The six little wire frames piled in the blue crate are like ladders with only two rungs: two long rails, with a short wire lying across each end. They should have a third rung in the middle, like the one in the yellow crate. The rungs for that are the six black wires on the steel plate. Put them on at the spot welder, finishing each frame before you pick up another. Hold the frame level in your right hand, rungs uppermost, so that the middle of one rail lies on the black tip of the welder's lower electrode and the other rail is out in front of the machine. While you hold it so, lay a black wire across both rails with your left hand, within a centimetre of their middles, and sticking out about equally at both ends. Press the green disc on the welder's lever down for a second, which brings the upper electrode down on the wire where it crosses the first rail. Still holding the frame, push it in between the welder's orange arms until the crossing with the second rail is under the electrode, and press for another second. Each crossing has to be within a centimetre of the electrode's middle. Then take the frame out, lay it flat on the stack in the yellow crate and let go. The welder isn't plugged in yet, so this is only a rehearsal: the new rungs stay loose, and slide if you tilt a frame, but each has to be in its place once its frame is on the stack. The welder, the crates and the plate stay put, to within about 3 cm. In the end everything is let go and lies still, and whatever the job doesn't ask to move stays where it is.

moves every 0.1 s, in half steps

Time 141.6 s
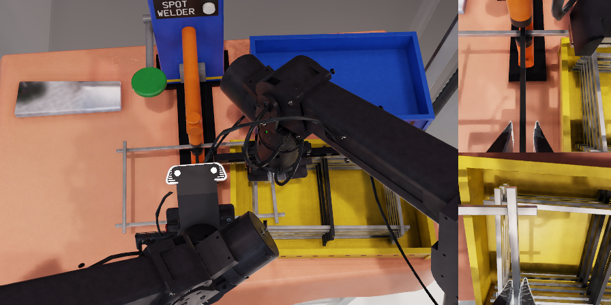C566 R517690327502600499600498508005 L489689318497570571600499505016

L448430496500514500500
L434416516501526501500
L435412534501538504500
L454434569501540504500
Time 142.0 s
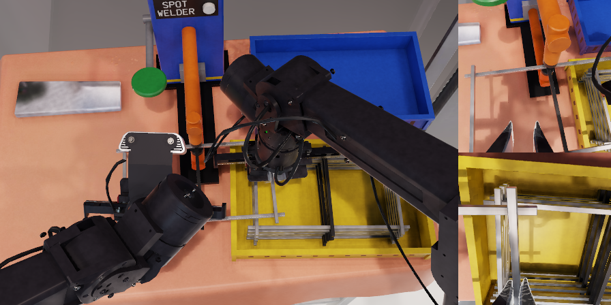C566 R517690327502600499600498508005 L477672323509570571599498489016

L473460598501538504500
L486476622501536501500
L490476632503536500500
L492476627504532499500
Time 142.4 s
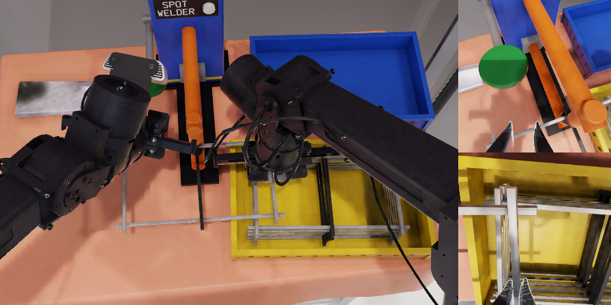C566 R517690327502600499600498508005 L472668343520571567596499473016

L495478616504530499500
L499498578504522499500
L502520544504516499500
L507528518503510497500
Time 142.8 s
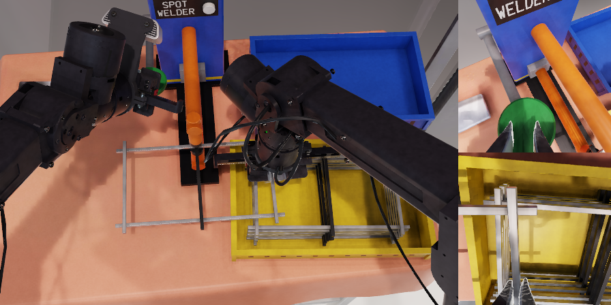C566 R517690327502600499600498508005 L470670360528571565592499461016

L507528510503506497500
L506528506
L504538501
L503532497
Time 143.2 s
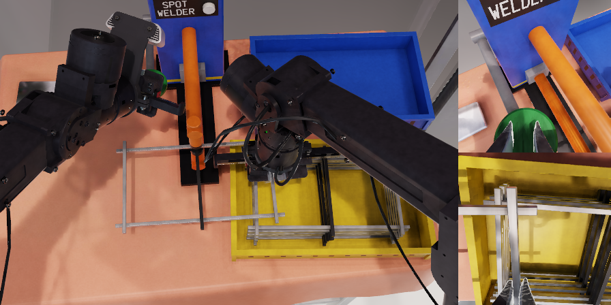C566 R517690327502600499600498508005 L471672361530568567591499460016

L500524494
L499520493
L499518493
L500518492
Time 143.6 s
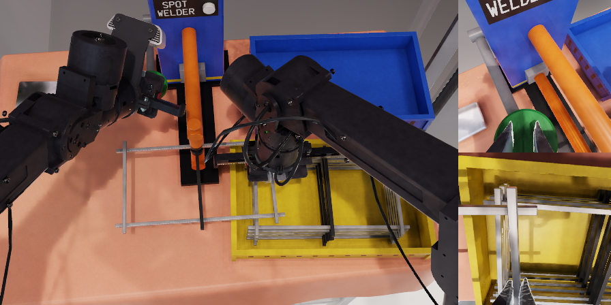C566 R517690327502600499600498508005 L471674362530568567591499459016

L499518493
L499516493
L499514493
L500512494
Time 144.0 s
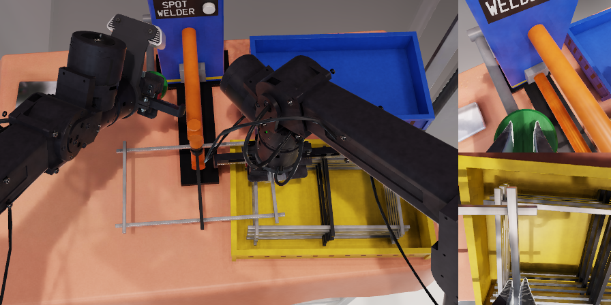C566 R517690327502600499600498508005 L471674362531568567591499459016

L500512494
L499512493
L499512493
L500490494
L499470493
L499468493
L500468497
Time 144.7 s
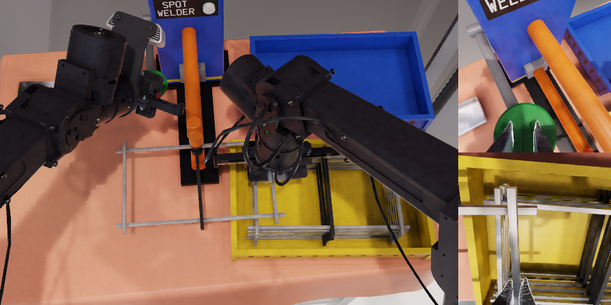C566 R517690327502600499600498508005 L471673360530571564591499459016

R499494510 L501472501
R497490520 L500476503506498497500
R493488550 L501478504507498499500
R490490575 L501478504507498499500
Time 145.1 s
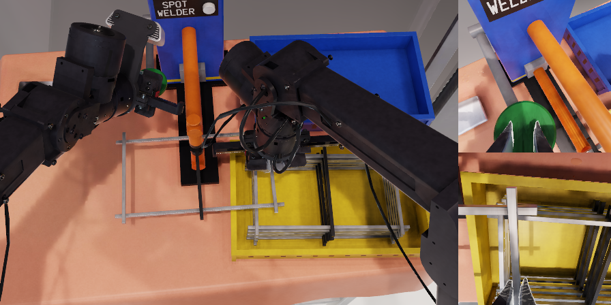C566 R516689333503600499600497509005 L471672360530571563591499459016

R490492586 L501480504507500499500
R490492586 L501480504506500497500
R490492583 L501482504
R493494581 L501486504
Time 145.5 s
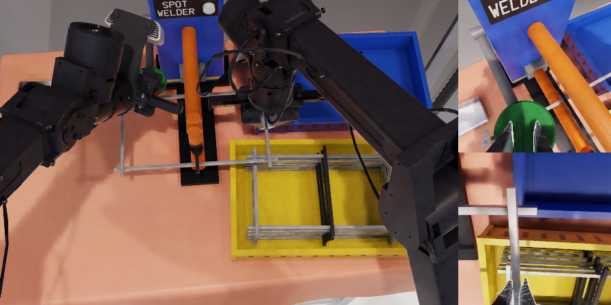C566 R515688350503600499600497508005 L471671360530571564591499459016

R496498558 L501488504
R497498537 L501488504
R496498516 L501490504
R496498507 L501490504
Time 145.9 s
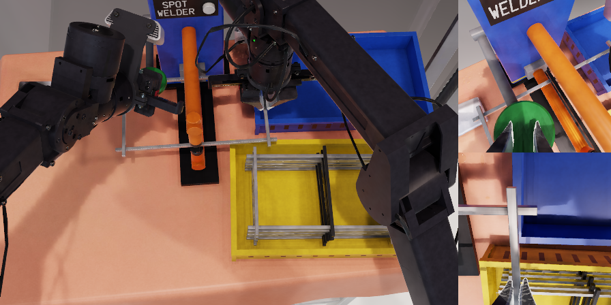C566 R515688357503600499600497508005 L471671360530571564591499459016

R497498503 L501492504
R496498504 L501496504
R496498504
R496498504
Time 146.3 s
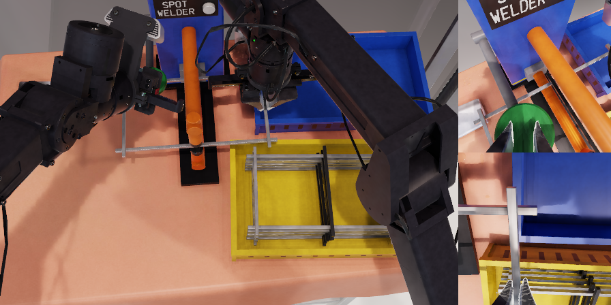C566 R515688356503600498600497509005 L471670360530570565591499459016

R496498504
R497498506
R497500503
hold
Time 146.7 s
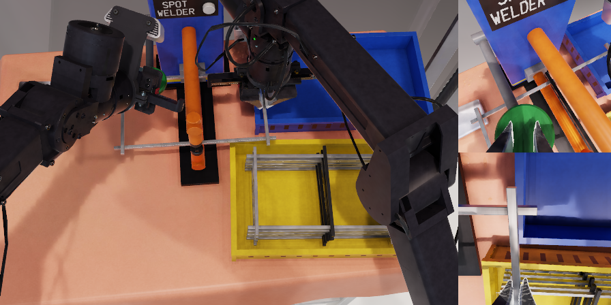C566 R514687357502600499600498508005 L471670360530570565591499459016

hold
hold
hold
R500510500500498500496
R500518500
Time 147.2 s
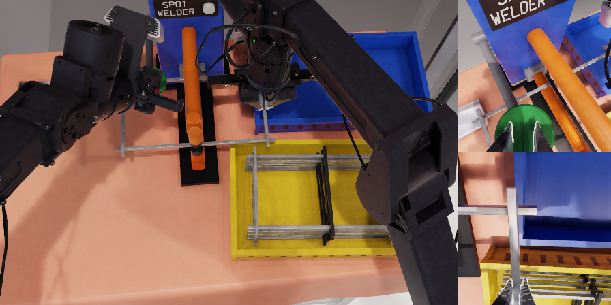C566 R515689357503600498600497509005 L471670361530570565591499459016

R499516501 L500514500
R497508503 L500528500
R500500503 L499540499
R503496503 L499542499
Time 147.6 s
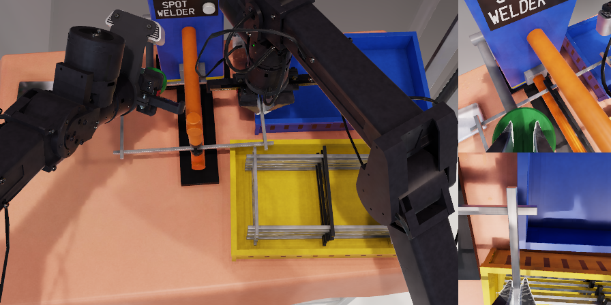C566 R514691356501600497600499509005 L471671361531567567591499459016

R503496503 L499538496
R504496504 L496532493493500504500
R504496504 L494528489492500506500
R503496503 L494528489490500504500
